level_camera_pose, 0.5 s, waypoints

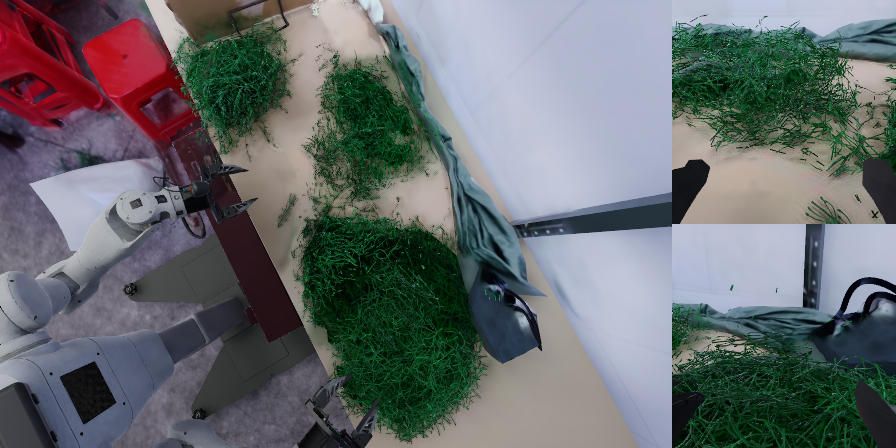R 54 770 -299, 66 25 71, 73 1 -69, 82. L -229 870 175, 87 37 32, 36 -3 -93, 82. Camera 1029, 0 100 8, 100 0 0
R514693175566525571573501431082 L443717294587537532536497407082

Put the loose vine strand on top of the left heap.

L460715289587531539544487411082
